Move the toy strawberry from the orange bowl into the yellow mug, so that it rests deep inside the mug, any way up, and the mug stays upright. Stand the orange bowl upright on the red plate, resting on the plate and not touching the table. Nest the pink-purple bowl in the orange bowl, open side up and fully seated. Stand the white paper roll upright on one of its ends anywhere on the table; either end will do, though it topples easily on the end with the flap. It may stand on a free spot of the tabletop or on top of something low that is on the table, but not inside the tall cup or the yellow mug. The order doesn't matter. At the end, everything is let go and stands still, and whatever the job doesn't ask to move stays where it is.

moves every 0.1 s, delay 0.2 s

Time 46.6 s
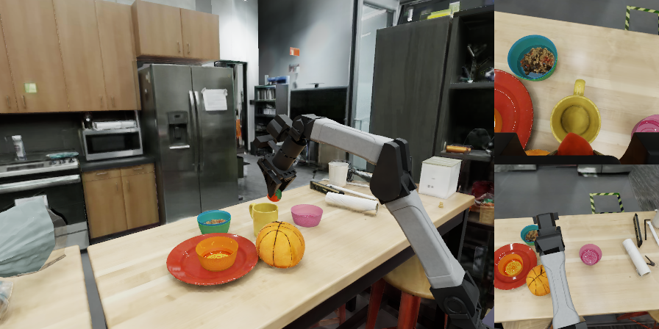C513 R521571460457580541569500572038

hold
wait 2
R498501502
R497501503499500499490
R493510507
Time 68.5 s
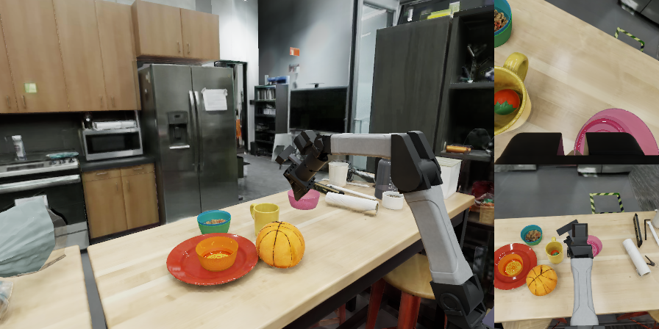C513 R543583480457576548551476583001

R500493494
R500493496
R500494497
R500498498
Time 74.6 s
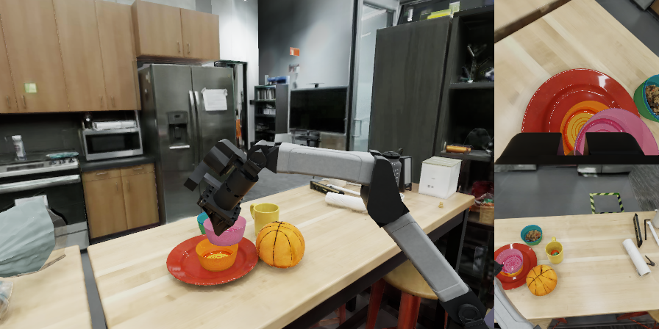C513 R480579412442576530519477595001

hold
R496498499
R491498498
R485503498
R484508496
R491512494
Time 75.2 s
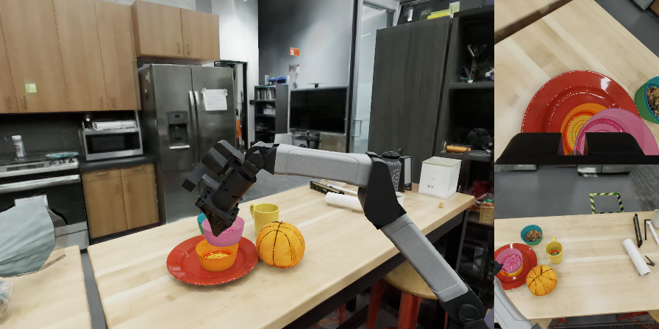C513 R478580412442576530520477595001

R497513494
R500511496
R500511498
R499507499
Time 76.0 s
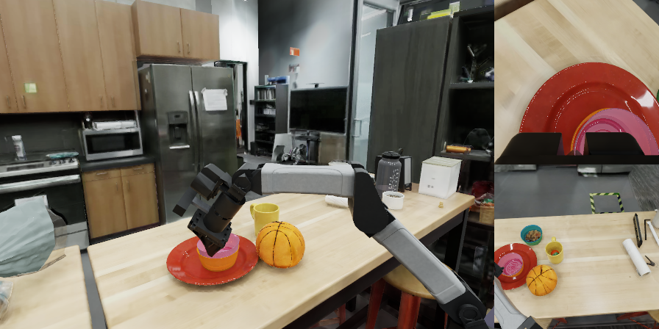C513 R475594411446579529518477596001

R500491499501500504500
R501494499501500503500
R501497498
R502498498
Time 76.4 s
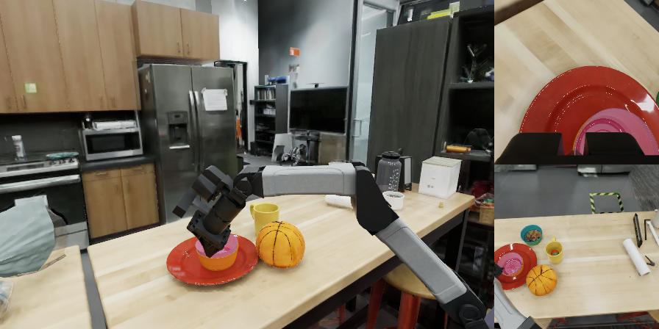C513 R474594411444577530519476595001

R503498497
R504498497
R505498497
R505498496
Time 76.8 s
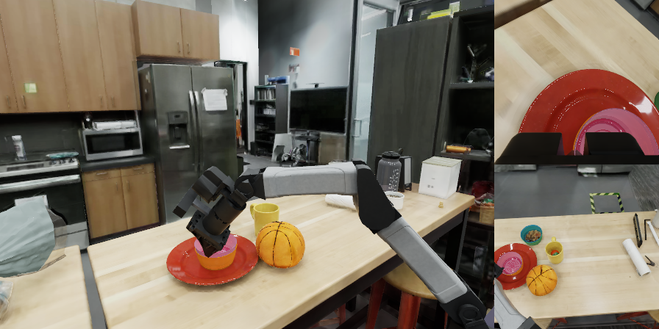C513 R473594412442575532520476595001

R505498496
R505498496
R505498496
R505498497
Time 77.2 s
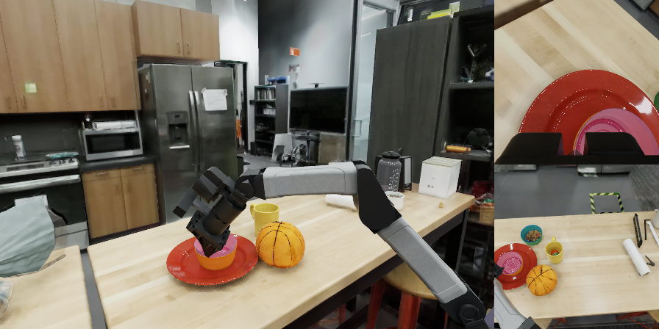C513 R473594412442575532520476595001

R504498497
R503498497
R502498497
R501498498
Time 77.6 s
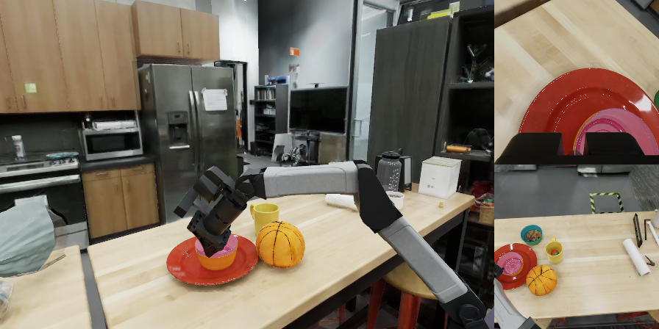C513 R474594412442575532520476595001

R500498499
R500498500
R499498500
R499498500
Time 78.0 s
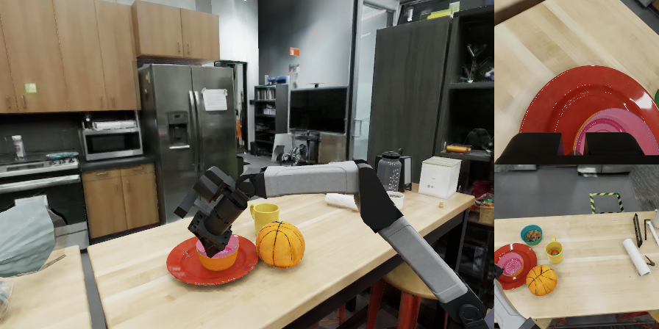C513 R474594411443576531520476595001

R499498501
R498498501
R498498501
R498498501
R499498500
R498498501
R499498501
R498498500
R498498500
R499498501500500501524
R499498501500500501524
R498498501500500501520
R498498501
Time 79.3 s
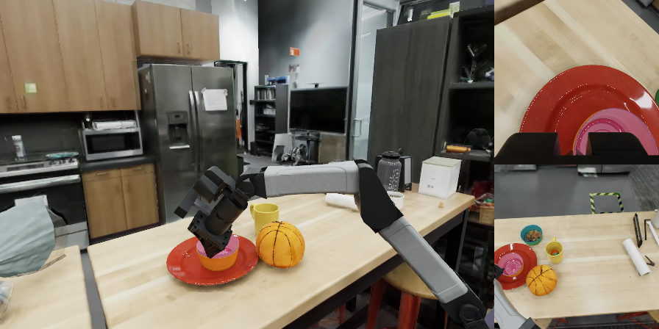C513 R475595411444577531519476595014

R498498502
R498498502
R498498502
R498498501
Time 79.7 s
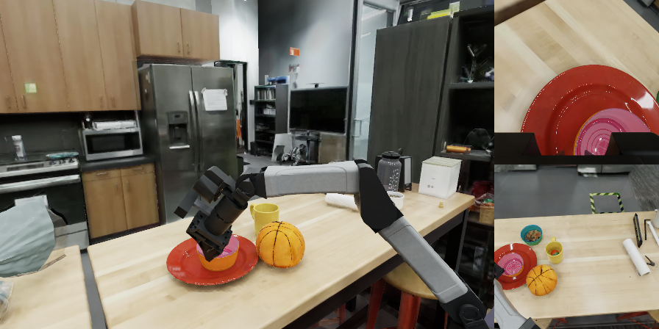C513 R475594411443577530519476595024

R500491500
R503484498
R510470501499502502500
R519462503499504502500
R534457514498506502500
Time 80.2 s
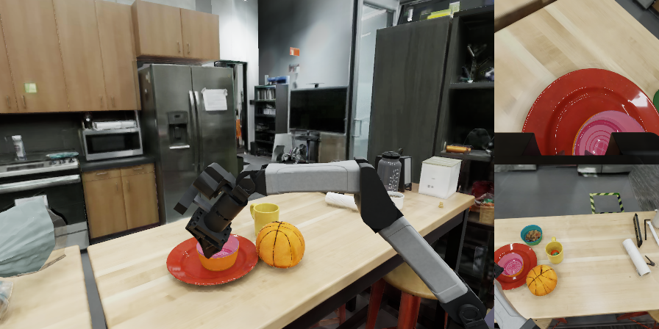C513 R474592411442576531520476595024

R545453525498507503500
R548463533498507502540
R548479534498507499540
R542495528498504497538
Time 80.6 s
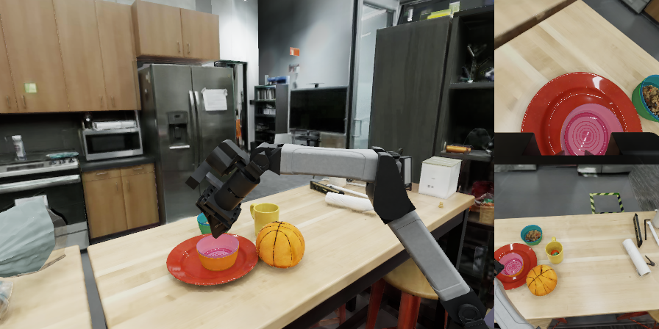C513 R482576414439572533525479594030

R528510514497501494516
R528512513497500495500
R529506516498500496500
R536501521498500498500
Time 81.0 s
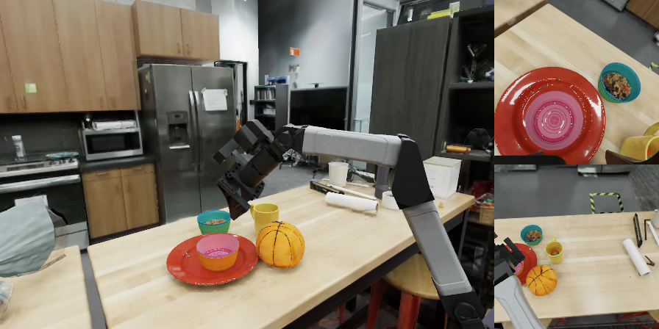C513 R494569425440571537534480592074

R528496521
R529496521500501499500
R528499520500500499500
R532504521499500498500
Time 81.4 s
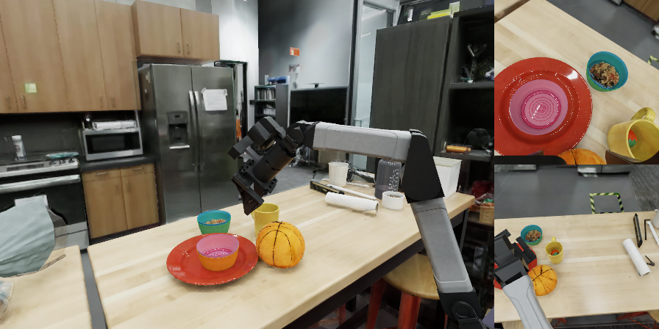C513 R504567431442572538537482591074

R526506516
R527504520500500499500
R528504519500499499500
R533505522499499499500
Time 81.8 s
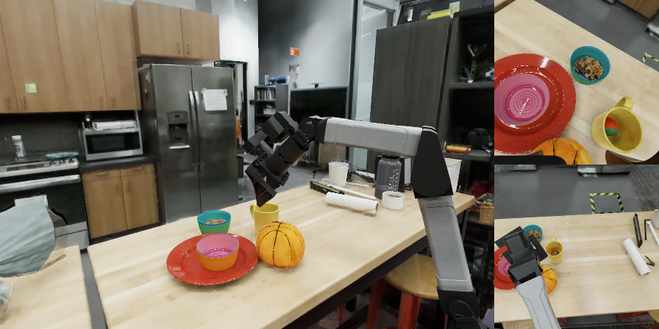C513 R513565438442572539540483590074

R525504518
R526505519500500500500
R528507518
R532509521499499500500
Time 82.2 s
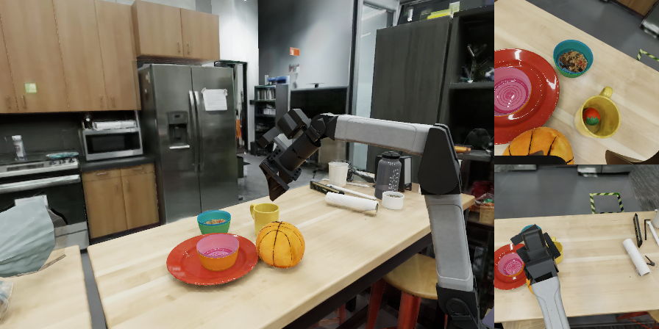C513 R522564445443571541543484589074

R525507518
R525507519501500500500
R526508518
R530509521500499500500
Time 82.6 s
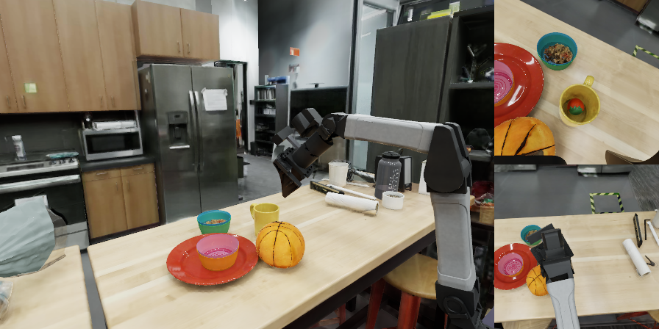C513 R532564452444571542546485588074

R525508518
R526509519
R526511518500498500500
R531512521500498500500
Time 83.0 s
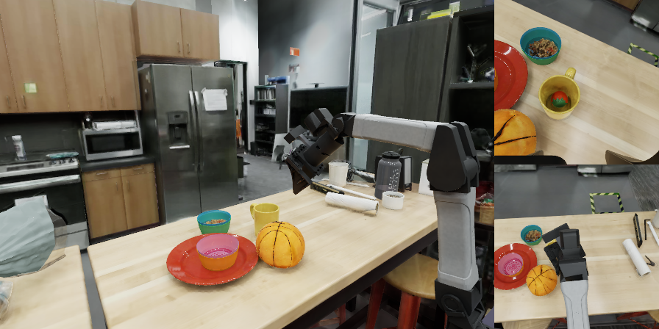C513 R542565458444571543549485586074

R525510517
R525510518500499500500
R526512518500499500500
R530514521
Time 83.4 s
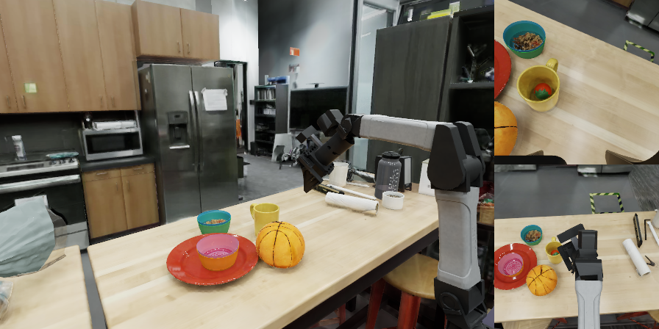C513 R551566465445570545551486585074

R525515518
R525518519499499500500
R524521520
R529524523498498500500
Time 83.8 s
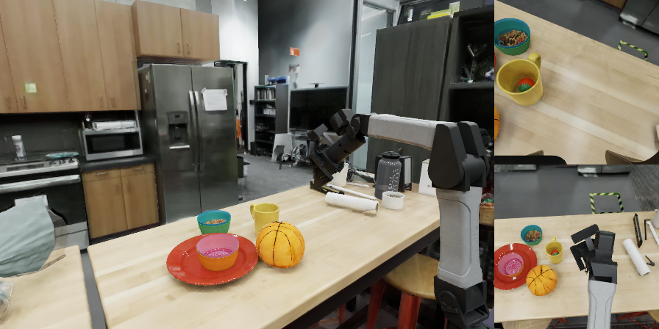C513 R561565471445569547553485584074

R523525520497499499500
R524526521497499499500
R524524522
R528524526498498500500
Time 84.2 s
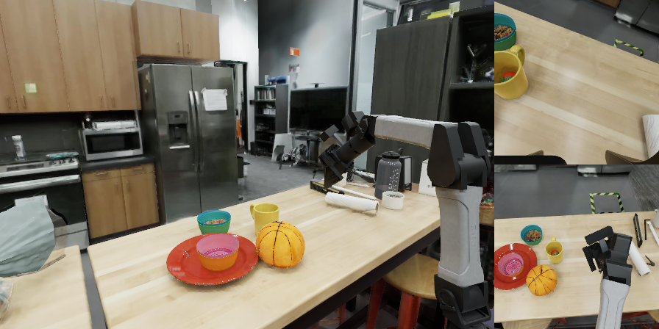C513 R571567476445568548555486582074

R524520523
R525519522499499500500
R525519522499499500500
R529520525
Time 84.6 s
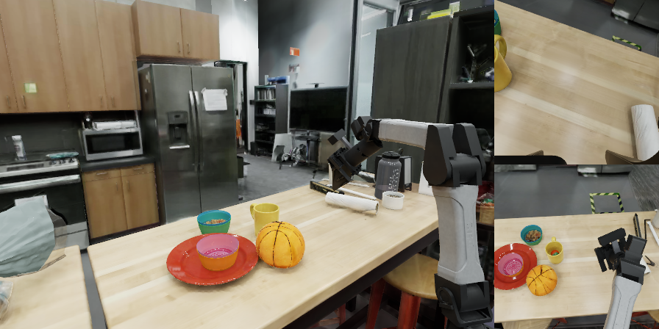C513 R580571483446569549557487581074

R524520520
R526523519497499500500
R526525518496499500500
R530525522496499501500
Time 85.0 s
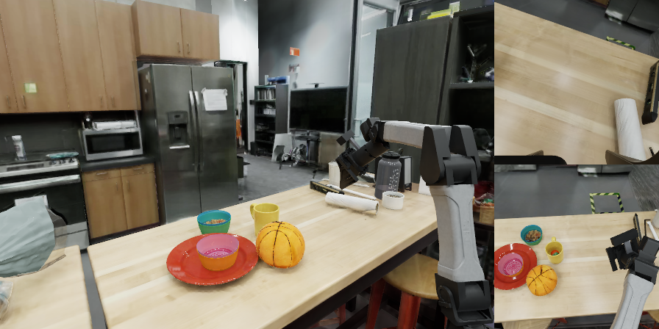C513 R587573489446567551558486580074

R523524517496499500500
R526526516496499500500
R526527516496499501500
R530528521496499501500
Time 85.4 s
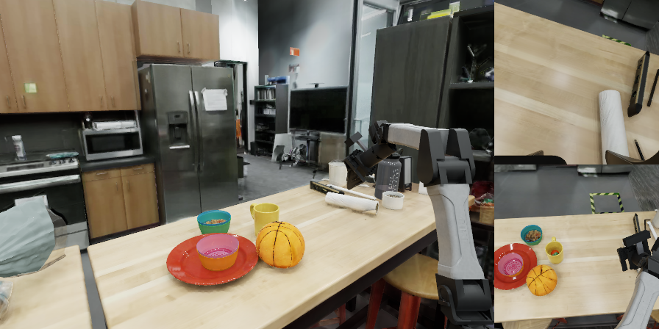C513 R598576496447567552560487579074

R524527516496499501500
R524528513495500501500
R519527510495499501500
R519524513496499501500
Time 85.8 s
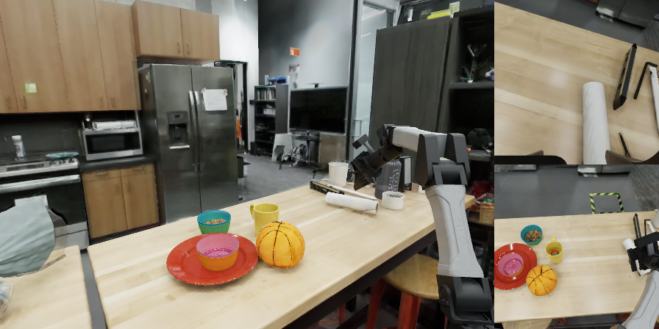C513 R607579503448567553562487578074

R516525512496498501500
R514525506496499501500
R512525504495499501500
R509524503495498501500
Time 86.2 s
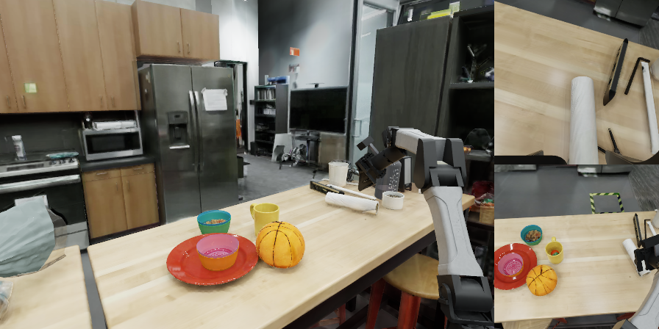C513 R612581507448566554562487577074

R508524504495498501500
R508525503495499501500
R508525502495499501500
R508523503496499501500
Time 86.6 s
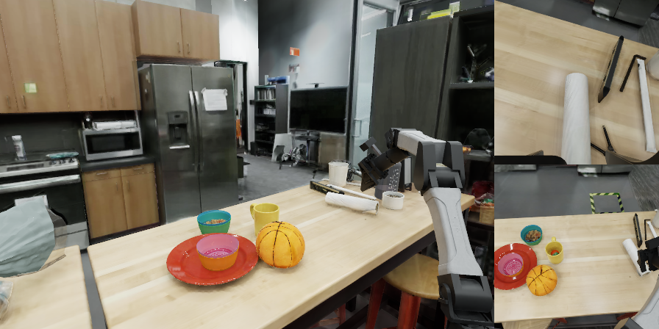C513 R615582509447566554562487577074

R508522504496499501500
R507521503496499500500
R504521501496499500500
R502521499495499501500
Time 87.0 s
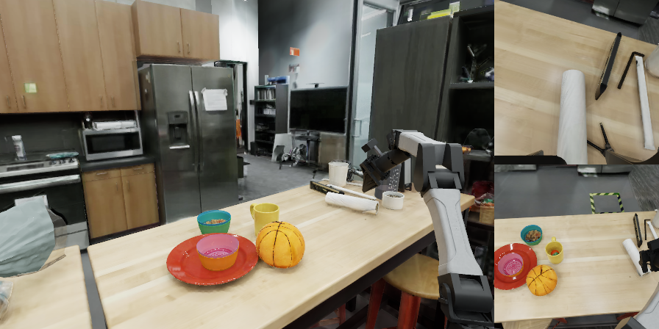C513 R617584510448566554563488577074

R502521499495499501500
R502521499495499501500
R502520499496499501500
R502519499496499500500
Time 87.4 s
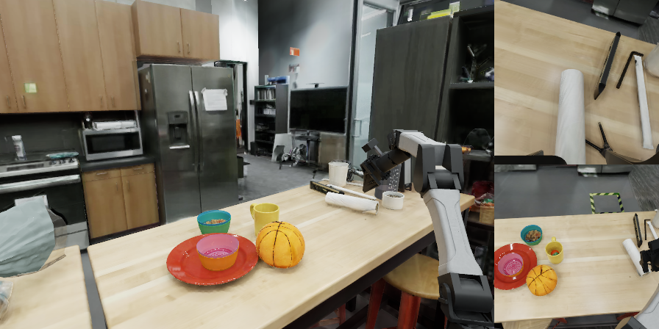C513 R617584510447566554563488577074

R501513498497499500500
R500509498
R500505498
hold
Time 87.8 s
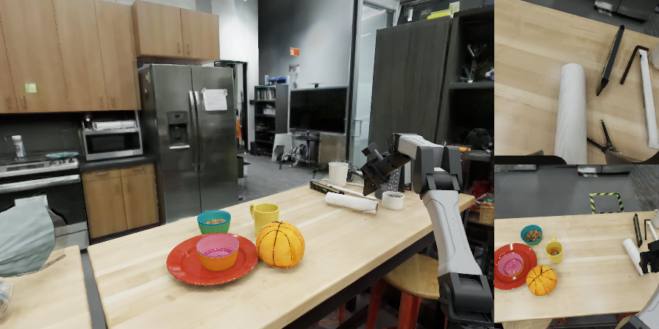C513 R618588510447567552562490577074

hold
hold
hold
hold
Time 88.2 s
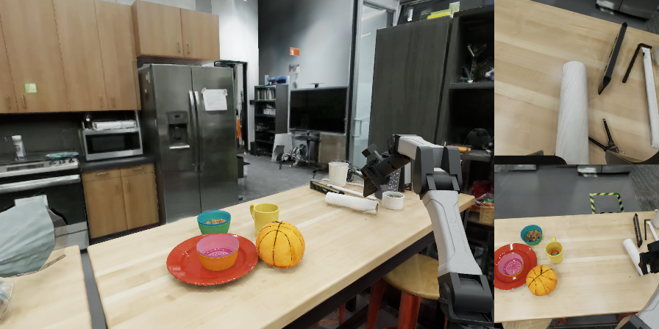C513 R618589510447568550562491578074

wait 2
R496503503
R492507506
R487514511501501500500
R485518516
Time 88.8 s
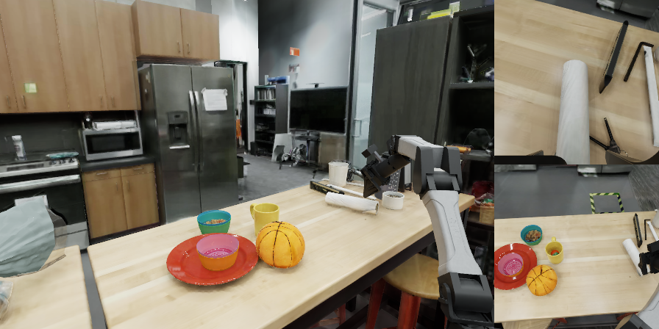C513 R618590510447568550562492578074

R482520519502502500500
R482519520503502499500
R489513518503503498500
R494513516502503498500
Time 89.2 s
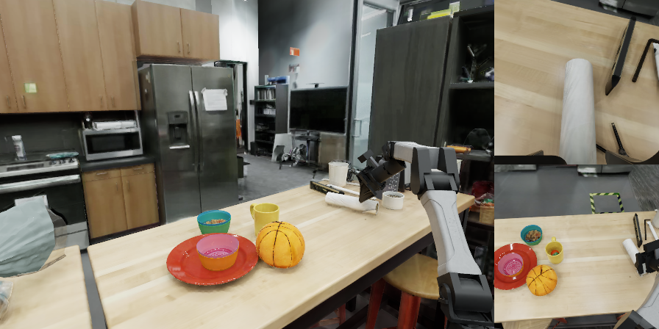C513 R614596511445568549562493578074

R496512516502503498500
R496512515502503498500
R495509513502503498500
R494506512502502498500
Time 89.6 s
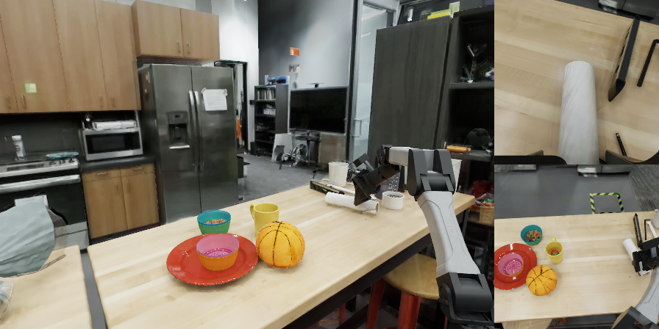C513 R611600514445567549562493578074

R494506511502502498500
R495509511501502498500
R496510511501502498500
R495510511501502498500
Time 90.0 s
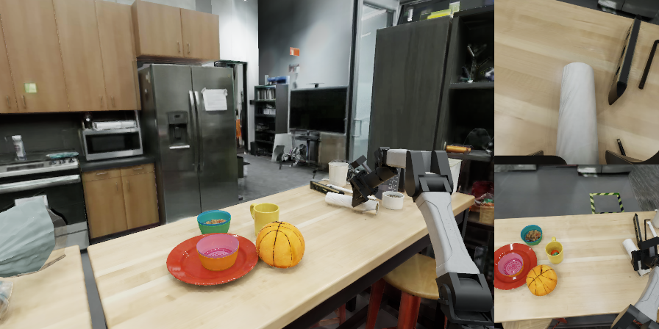C513 R610602516445567550562492578074

R496506511501502498500
R497501510502502498500
R498498510503502498500
R499495509503502498500
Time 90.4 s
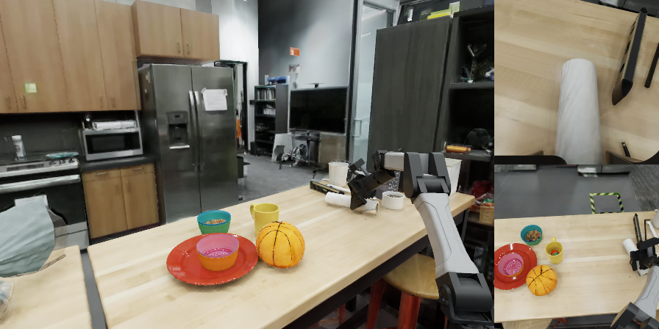C513 R609606517445568549562494578074

R499494509503502498500
R499495508503502498500
R499495508503502498500
R499496506502501498500
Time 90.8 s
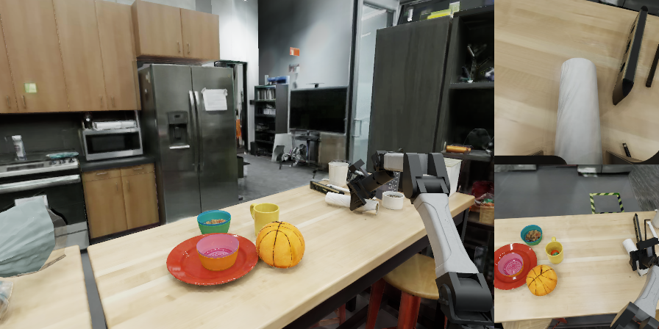C513 R609606517446568549563494578074

R501497504
R501498502
R501502499
R501505497
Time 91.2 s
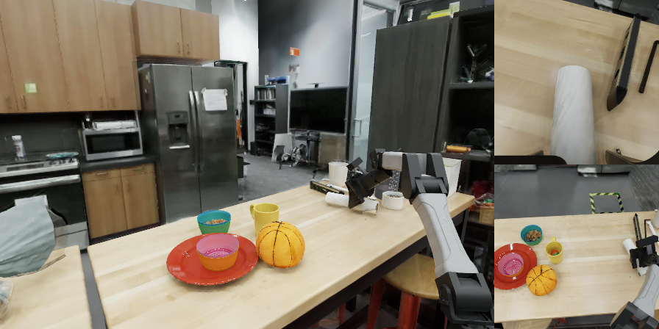C513 R608604519448567552563490577074

R500504497
R500504497
R500504497
R500503497
R501503498
R500503498
R500503498
hold
R500498499
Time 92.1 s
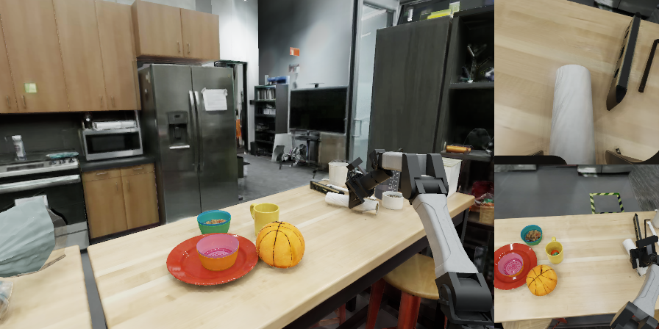C513 R608605519448568551563491577074

R500498500
R500498500
R500498500
R499498500
R499498500
R499498500501500500460
R500498500501500500460
R500498500501500500460
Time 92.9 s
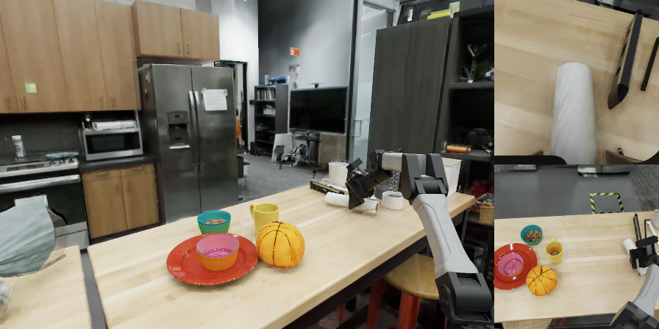C513 R608605519448568551563491577067

R501497501501501500460
R500497501501501500460
R501497501501500500460
R501490501
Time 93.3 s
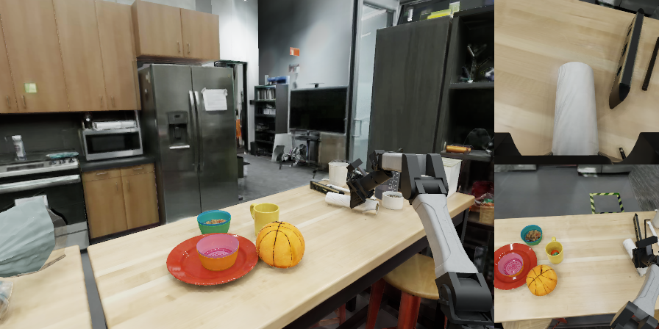C513 R608606519447568551563492577044

R501484501
R500476499501499496490
R501470498502497493490
R505468489502494486490
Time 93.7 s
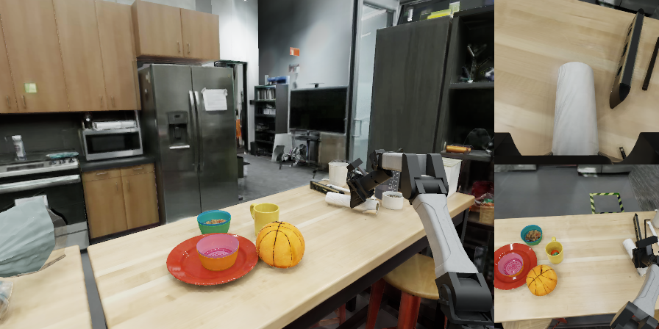C513 R608604518447568551563492577044

R507470479501492480490
R509475468498490476490
R512469463498490473490
R515460464500489472490
